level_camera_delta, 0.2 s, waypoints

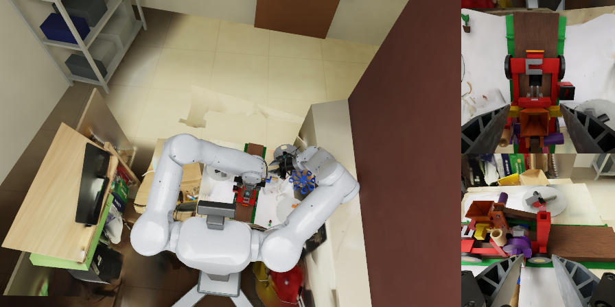R 220 1208 574, -69 71 15, 20 0 98, 32. L 110 1208 474, 2 100 7, -98 0 18, 57. Camera 1355, 2 88 48, 100 -2 0

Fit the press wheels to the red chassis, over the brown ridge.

R509499491500501501501 L501490499500500500501
